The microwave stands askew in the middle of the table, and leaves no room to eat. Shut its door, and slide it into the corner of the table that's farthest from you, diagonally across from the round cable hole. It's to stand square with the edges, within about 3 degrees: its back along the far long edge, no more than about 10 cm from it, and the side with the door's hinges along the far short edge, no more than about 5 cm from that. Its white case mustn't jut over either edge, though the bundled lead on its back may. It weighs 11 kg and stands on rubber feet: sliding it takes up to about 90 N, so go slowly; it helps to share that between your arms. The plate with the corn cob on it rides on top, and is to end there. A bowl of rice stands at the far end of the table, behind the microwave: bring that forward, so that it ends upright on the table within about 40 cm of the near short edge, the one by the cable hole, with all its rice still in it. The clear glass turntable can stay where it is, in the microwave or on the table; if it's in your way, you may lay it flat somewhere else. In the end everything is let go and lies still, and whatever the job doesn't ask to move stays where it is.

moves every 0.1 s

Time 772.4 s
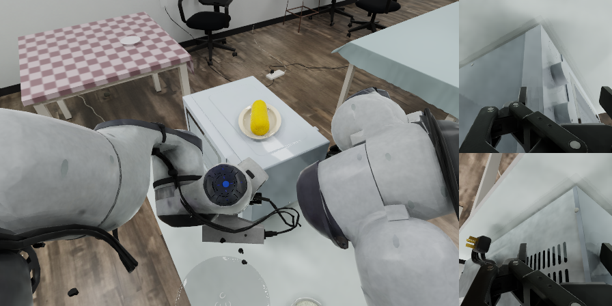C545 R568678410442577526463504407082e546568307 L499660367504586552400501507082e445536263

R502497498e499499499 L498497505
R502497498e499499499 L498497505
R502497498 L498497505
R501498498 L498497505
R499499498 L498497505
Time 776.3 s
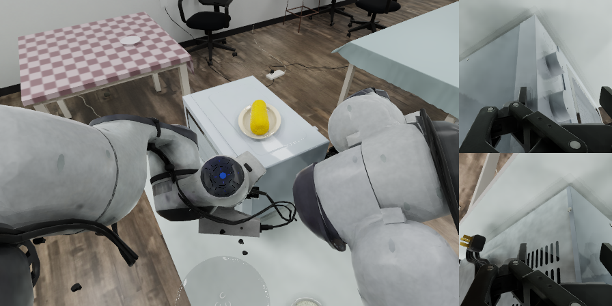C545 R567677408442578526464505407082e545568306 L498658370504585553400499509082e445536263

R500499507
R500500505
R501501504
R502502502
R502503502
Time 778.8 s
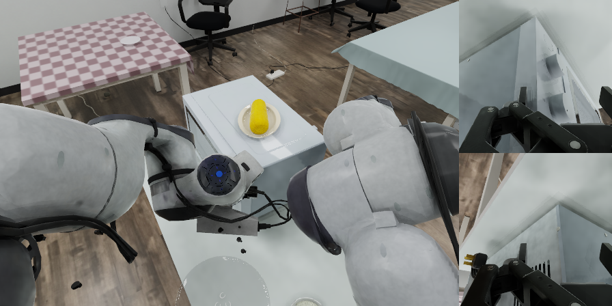C545 R570682404445579528456501410081e543568305 L497658371505585552400500509082e445536264

R498499493 L498498501
R499499496
R499499498
hold
hold
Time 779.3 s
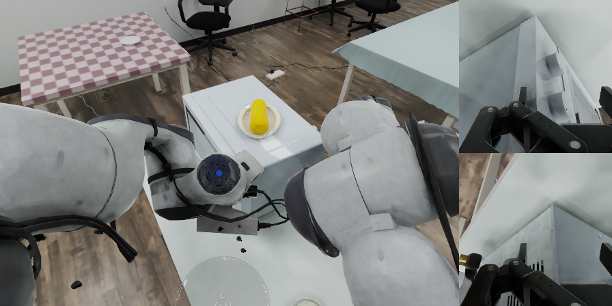C545 R570681402445579527457501409081e542568305 L497658371504585552400500509082e445536264

hold
hold
hold
R499490515500497500500 L498499501500501500500
R498481529499493499500 L498500501499502500500
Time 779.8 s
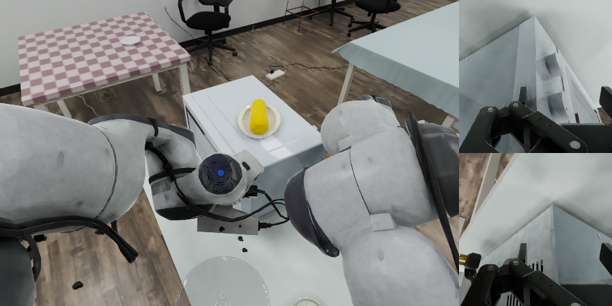C545 R569680403445579526459501409081e542568305 L497658371504585552400499509082e445536264

R497482533499494499500 L498500501
R498488531498497499500 L498500501
R498495526498501500500 L496497505500499500500
R496498523499503501500 L493494509501498499500
R495496522500504502500 L490491513502497499500
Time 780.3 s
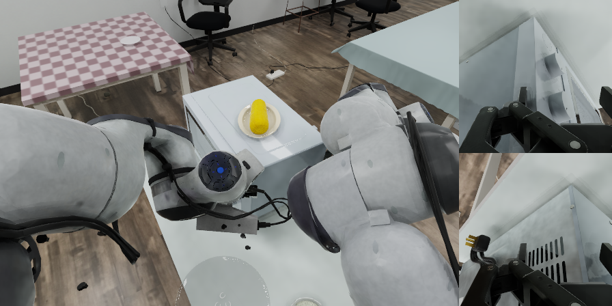C545 R568675410445580523464502407081e543570307 L497658371504586551401498510082e445536264

R493492524501504503500 L488488517503497499500
R490482533503506505500 L480479528505494500500
R486473543506508507500 L472470540507492500500
R470433578513515514500e519491501 L441439572513484500500
R455394613520521521500e524488501 L410407605519476501500
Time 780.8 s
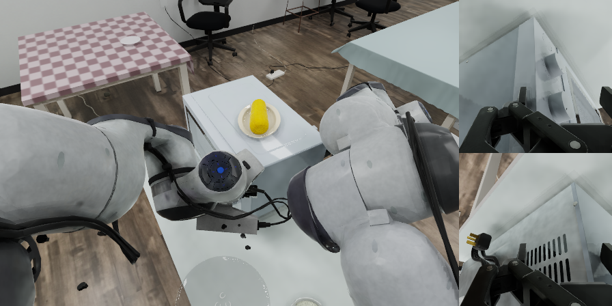C545 R568675411445580524464502407082e543570307 L497658371504586551400499509083e445536263

R455393613521521521500 L410407605519476501500
R500500500500500500500 L500500500500500500500
R500500500500500500500 L500500500500500500500
R495502507 L499498504
R490497518 L498496506
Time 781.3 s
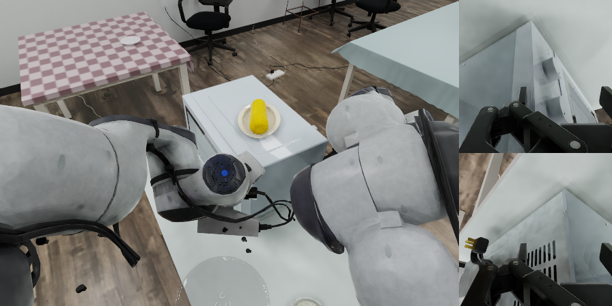C545 R569675408444579527461504408081e544567305 L496659370501586551400497507082e445536263

R493500515 L500497503
R497502510 L502499501
R500503508 L502499501
R501502508 L502499501
R501501506 L502499501
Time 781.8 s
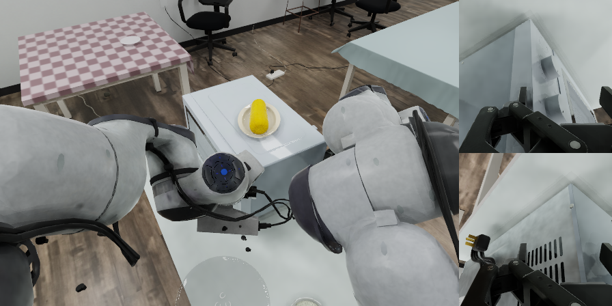C545 R567676410445579526462503408082e543568306 L495659371501586551400497507082e445536263

R501500504 L502499501
R500499502 L502499501
R499498500 L502499501
R499498499 L502499501
R499498499 L502499501
R501499497498499499500 L509500501500502497500
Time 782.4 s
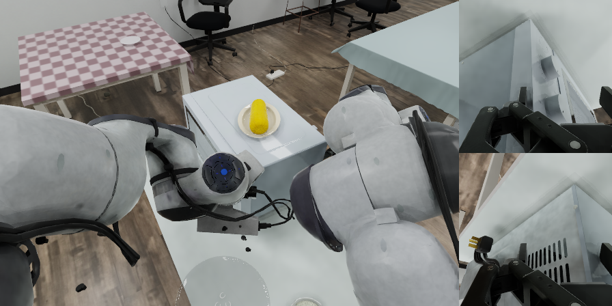C545 R568676411445579526461503408082e544569307 L496658371501586551400497507082e445536263

R504500494497497499500 L516501501500503495500
R500497502498498499500 L510499508501502496500
R497494512 L501498515
R495491517501500501500 L495498517501499499500
R494490519502501501500 L493495520
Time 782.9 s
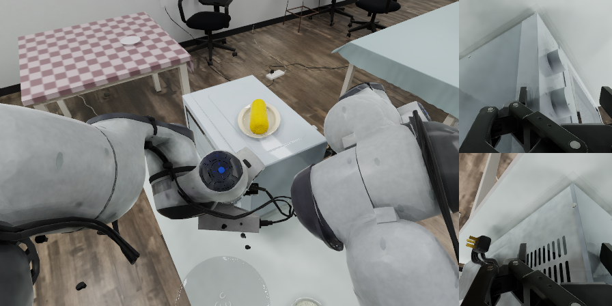C545 R568676411444580523463501407082e545569307 L497657372504585552400500508082e445536263

R489479531505504503500 L484486531504496500500
R484468543508507505500 L475477543506494500500
R468429578515513512500 L441444575512485501500
R453389612522519519500e519488498 L407411607519477503500
R453388612523519519500e519487498 L408411607519477503500
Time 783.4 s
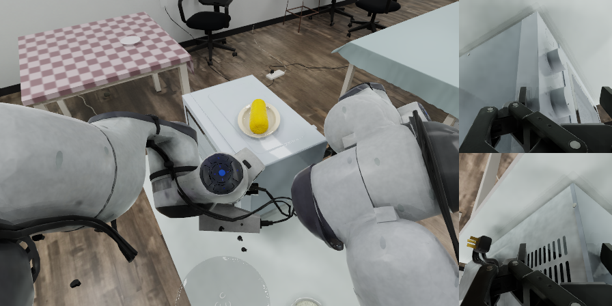C545 R568675412444579525461502408082e545570307 L498657371504584555400500506082e445536263

R454388611522518519500 L408411606517478503500
R500500500500500500500 L500500500500500500500
R500500500500500500500 L500500500500500500500
R500509494 L511513483498503500500
R500509494 L512513483
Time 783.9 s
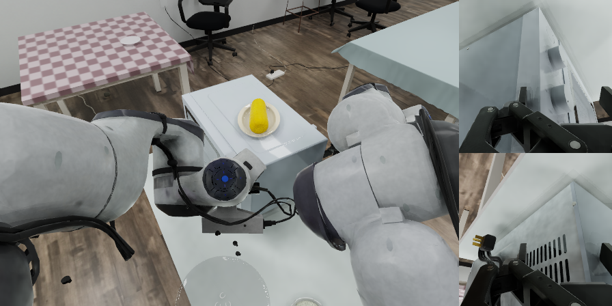C545 R568675412444578528458502409082e545568307 L498656372503582557400501504082e445536263

R500508494 L512513483
R501506495 L509511486
R501504496 L506509490
R501503496 L504509491
R501502497 L504508491
